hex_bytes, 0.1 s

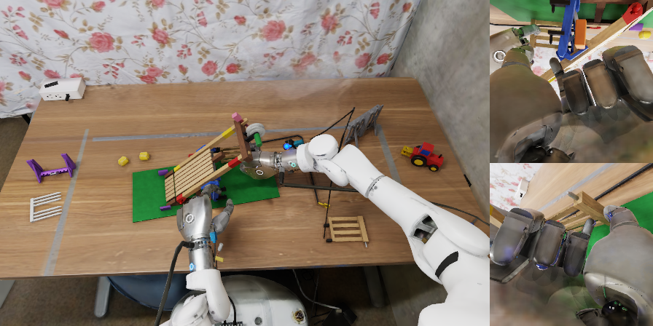R 19 849 611, -26 43 86, 94 -7 32, 19, tips -42 -150 238, -40 -176 238, -19 -147 138, 2 -149 134, 22 -157 126. L -57 777 420, 34 68 65, -73 -26 64, 26, tips -72 151 225, -70 185 226, -35 155 127, -17 158 124, 2 165 116. Camera 896, 0 83 56, 100 0 0

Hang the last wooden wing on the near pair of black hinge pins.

8007FC7A2800800800CAF800800800800800800800800800800800800800800800800800800800800800B61800800800800800800800800800800800800800800800
